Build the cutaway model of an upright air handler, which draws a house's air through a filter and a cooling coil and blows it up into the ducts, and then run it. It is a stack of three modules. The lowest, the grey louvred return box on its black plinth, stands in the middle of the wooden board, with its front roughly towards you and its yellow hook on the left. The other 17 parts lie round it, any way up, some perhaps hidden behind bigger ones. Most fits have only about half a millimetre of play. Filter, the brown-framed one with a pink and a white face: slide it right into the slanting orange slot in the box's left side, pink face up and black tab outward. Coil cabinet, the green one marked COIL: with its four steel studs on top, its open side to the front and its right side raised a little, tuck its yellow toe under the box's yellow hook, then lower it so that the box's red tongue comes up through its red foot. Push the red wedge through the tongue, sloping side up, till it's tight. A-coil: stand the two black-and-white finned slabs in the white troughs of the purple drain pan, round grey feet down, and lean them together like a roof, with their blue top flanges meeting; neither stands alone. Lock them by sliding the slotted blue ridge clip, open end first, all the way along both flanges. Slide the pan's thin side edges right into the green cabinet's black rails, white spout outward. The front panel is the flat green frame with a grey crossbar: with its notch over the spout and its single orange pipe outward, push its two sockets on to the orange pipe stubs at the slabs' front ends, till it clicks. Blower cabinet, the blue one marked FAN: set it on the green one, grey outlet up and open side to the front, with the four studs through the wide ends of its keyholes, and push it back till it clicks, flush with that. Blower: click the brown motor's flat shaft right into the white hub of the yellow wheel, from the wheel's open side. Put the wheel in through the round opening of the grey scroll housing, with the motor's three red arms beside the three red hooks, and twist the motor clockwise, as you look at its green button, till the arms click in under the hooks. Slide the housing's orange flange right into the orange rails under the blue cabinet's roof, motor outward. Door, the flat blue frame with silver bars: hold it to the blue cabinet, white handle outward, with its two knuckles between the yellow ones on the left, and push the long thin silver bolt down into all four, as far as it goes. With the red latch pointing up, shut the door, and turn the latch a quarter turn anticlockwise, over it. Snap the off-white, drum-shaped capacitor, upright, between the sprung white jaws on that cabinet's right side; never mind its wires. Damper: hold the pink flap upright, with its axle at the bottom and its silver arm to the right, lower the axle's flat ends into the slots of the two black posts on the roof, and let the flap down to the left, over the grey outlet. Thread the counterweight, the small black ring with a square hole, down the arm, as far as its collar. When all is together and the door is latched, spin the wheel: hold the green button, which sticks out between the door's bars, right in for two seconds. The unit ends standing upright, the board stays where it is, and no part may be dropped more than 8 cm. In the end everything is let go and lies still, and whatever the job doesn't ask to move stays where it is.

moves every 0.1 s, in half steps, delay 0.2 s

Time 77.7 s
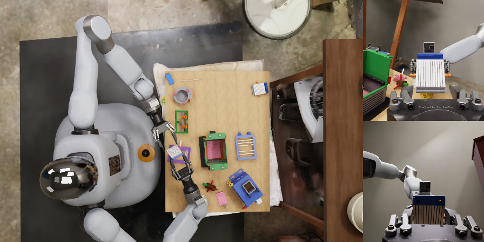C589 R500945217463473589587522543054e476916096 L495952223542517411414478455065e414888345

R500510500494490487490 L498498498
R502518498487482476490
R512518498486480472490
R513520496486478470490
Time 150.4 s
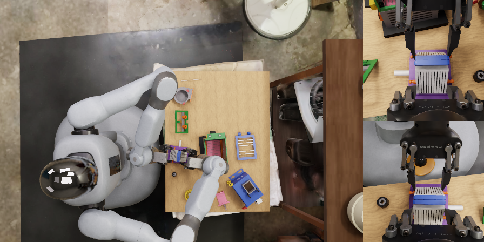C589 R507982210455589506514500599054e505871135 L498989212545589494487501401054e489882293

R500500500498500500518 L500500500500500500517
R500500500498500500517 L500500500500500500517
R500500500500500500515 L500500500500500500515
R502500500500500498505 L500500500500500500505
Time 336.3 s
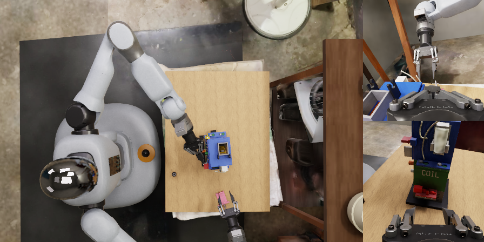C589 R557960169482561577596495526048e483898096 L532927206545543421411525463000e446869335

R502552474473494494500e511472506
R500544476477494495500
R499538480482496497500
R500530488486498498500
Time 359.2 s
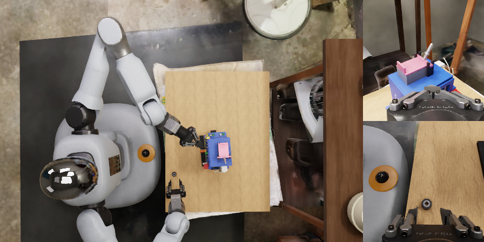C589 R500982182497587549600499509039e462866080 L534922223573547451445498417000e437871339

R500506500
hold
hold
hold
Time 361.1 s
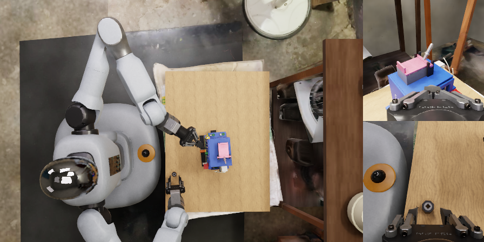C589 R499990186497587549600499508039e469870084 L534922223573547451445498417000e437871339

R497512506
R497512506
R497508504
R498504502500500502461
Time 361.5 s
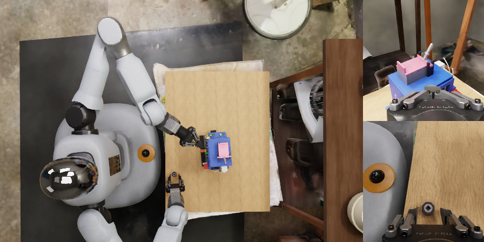C589 R499993187497587549600499508039e472871086 L534922223573547451445498417000e437871339

R500500502500500500461
R500500502500500500474e497508495
R498500502500500500480e497508495
R498500500500500500479
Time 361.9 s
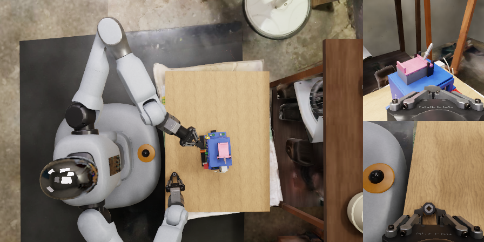C589 R499994188497587549600499508022e472871086 L534922223573547451445498417000e437871339

R498500498500500500479
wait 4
R500464502
R502430502
R527400512508510501490
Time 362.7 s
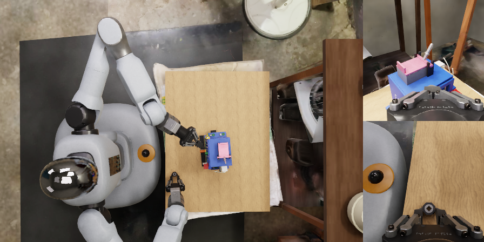C589 R499993187497587549600499508022e471872085 L534922223573547451445498417000e437871339

R546388517514516504490e450494470
R562386519516520504490e457502476
R570388520516524502490
R572392519516524504490
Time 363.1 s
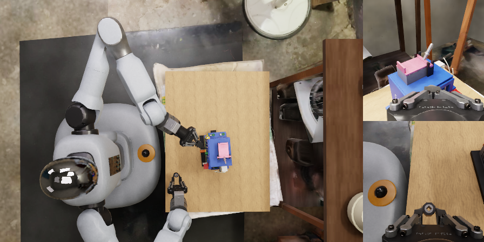C589 R503974189496584554600504501022e463869081 L534922223573547451445498417000e437871339

R572392519518524505490
R576394519518526505490
R576398519519526507490
R578398520519526505490
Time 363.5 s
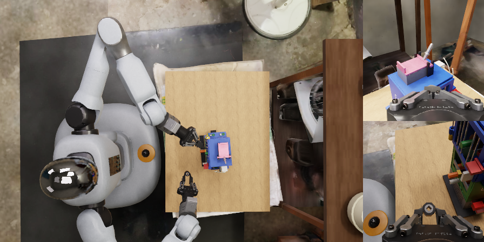C589 R516953194502577564598511484022e459868079 L534922223573547451445498417000e437871339

R578400518518528505490
R576400521517528507490
R576400521519526507490
R580402522519528507490
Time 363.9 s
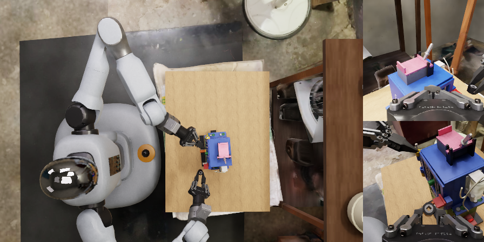C589 R530933198511568573592520467022e459866079 L534922223573547451445498417000e437871339

R584406520519530509490
R581418524521530509490
R583428526521530507490
R548466519512516504490e517474519
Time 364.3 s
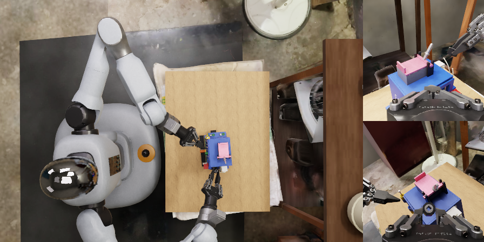C589 R545914202522558578581533452022e462863081 L534922223573547451445498417000e437871339

R514498512e508474513
R503512505
R503510507
R501510508
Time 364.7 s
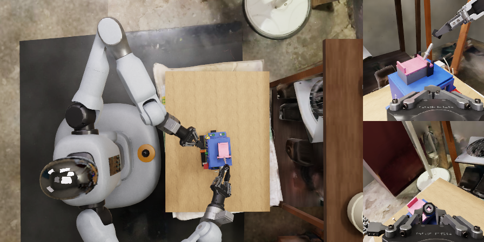C589 R554909206529553580575539447022e465859084 L534922223573547451445498417000e437871339

R501510506e503478508
R500506502e501478508
hold
hold
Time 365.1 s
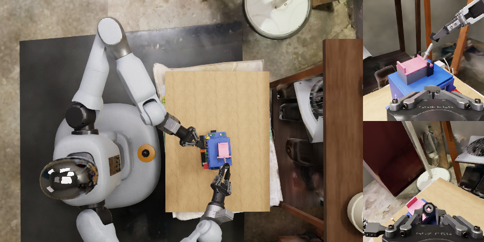C589 R554910207529553580575539447022e466858085 L534922223573547451445498417000e437871339

hold
hold
R498500502504502501490
hold
R496510501
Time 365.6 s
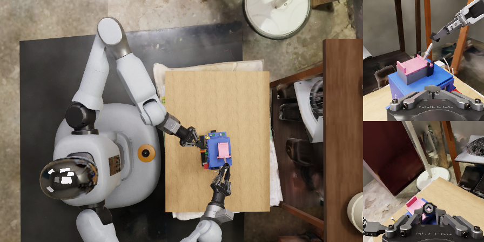C589 R554910207529552580575539447022e466857086 L534922223573547451445498417000e437871339

R499514504
R497514506e503484508
R497514506e504480511
R497512506
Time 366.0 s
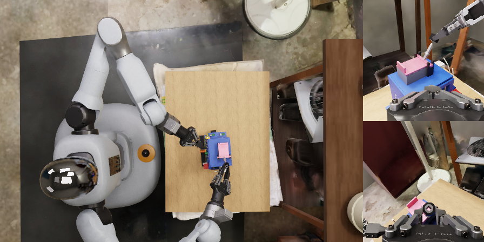C589 R554911207530551581575540447022e466857085 L534922223573547451445498417000e437871339

R499510506
R497508506
R498508502
R498504502
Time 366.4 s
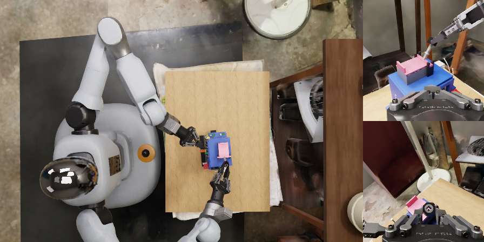C589 R554912209530551580575540447022e467855087 L534922223573547451445498417000e437871339

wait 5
R499508504
R499512508
R499512508
R499512508
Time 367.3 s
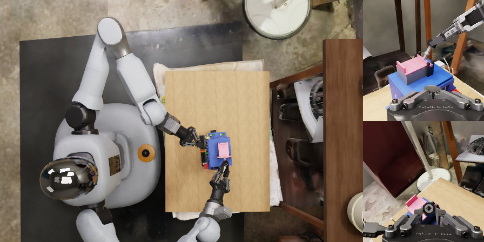C589 R554914209530551580575540447022e467855087 L534922223573547451445498417000e437871339

R501512506
R499512508e508486511
R499510506e506484511
hold
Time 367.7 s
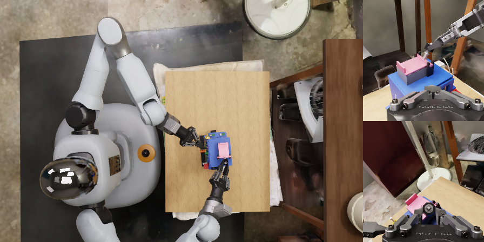C589 R553916211530551580575540447022e468855088 L534922223573547451445498417000e437871339

hold
hold
hold
R500498500500498500514 L496528489494498497500
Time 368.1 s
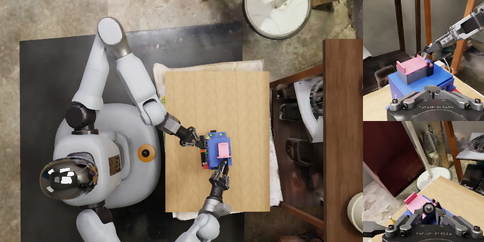C589 R553917211530552580575540447022e469853089 L534922223573547451445498417000e438871339

R500498500500498500513 L489554480488498496500
R496490483498500500511 L474582472486502500500
R493480465 L476580472486500500500
R494478469 L481564481490500503500
R498474459 L486548484494500501500
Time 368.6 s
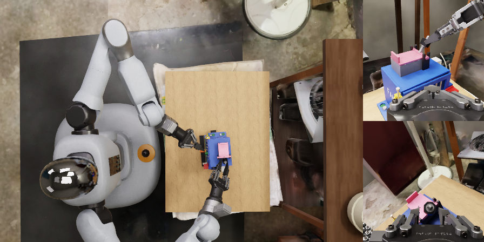C589 R552916210529552580575540447033e468853088 L532931219576539448446494416000e441876339

R498468443 L494542487492500499500
R505464440 L492542487494500501500
R509462439e460496480 L503528494
R507464440e462494484 L510510497
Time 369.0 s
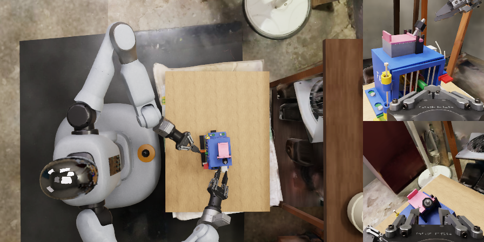C589 R551910201528552580575540448033e461854084 L530940216576535446446489417000e445881337

R511466441 L514504500
R507478463 L510500497
R507482469 L505498497
R503484468e482484499
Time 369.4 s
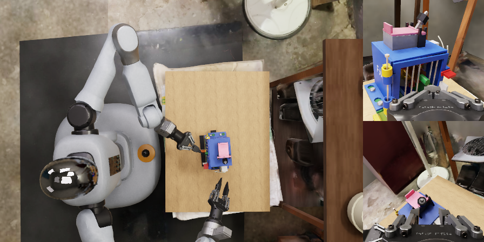C589 R551904191529552580575540447033e454854081 L532943216576536446446488416000e447882336

R507482467e482476501
R506486473
R505488479
R505492481
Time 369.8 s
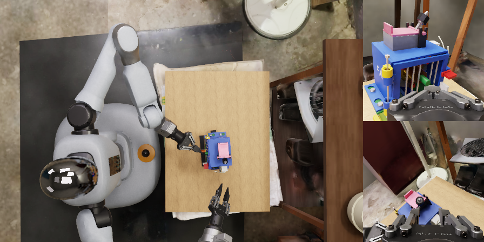C589 R551901186529552580575540447033e451852080 L532942216576536446446488416000e447882336

R505494482e491472509
R504494484e490464513
R505496482 Le505490497
R504494484 Le505490497
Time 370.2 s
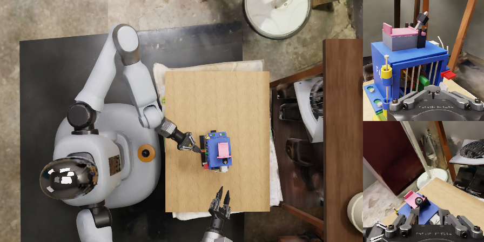C589 R551899184529552581575540448033e450849080 L532942216576535446446488417000e448882336

R504494488e494474511
R503496490e496474512 L500504502
R505500491
R505500495
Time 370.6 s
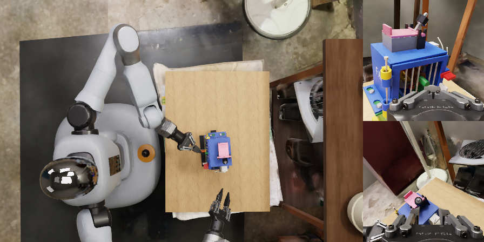C589 R551898182529552581575540448033e448845082 L532942216576535446446488417000e448881336

R503500496
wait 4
L506500501
L512500500
L512498502
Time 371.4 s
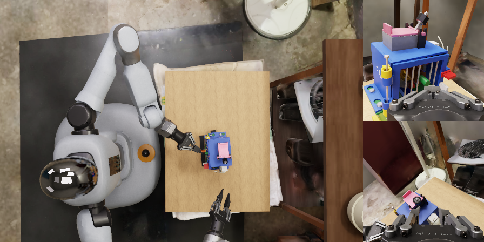C589 R551898182529552580575540447033e448844083 L532942216576535446446488417000e448881336

L512496502
L512498500
L512498500
L514498502
